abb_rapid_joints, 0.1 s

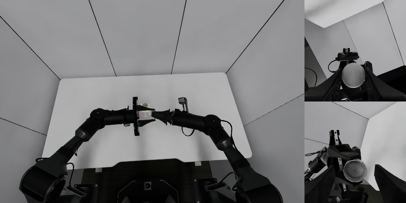R joints 12 84 -54 88 56 -43, 307 -56 300, 31 92 -24, 28 -33 -90, 65. L joints -26 95 -67 -91 56 -44, 309 -33 294, 12 -97 -21, 91 3 41, 38. Camera 70 -16 920, 44 -3 -90, -3 -100 2
T_ROB_R: MoveAbsJ [11.6,84.0,-53.6,88.4,56.5,-42.7], vmax, fine, tool0;
T_ROB_R: g_MoveTo 64.9;
T_ROB_L: MoveAbsJ [-25.8,95.2,-66.7,-90.9,55.8,-43.5], vmax, fine, tool0;
T_ROB_L: g_MoveTo 38.0;

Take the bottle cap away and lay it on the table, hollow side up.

T_ROB_R: MoveAbsJ [12.9,85.6,-54.1,89.4,55.6,-43.9], vmax, fine, tool0;
T_ROB_R: g_MoveTo 64.3;
T_ROB_L: g_MoveTo 14.9;
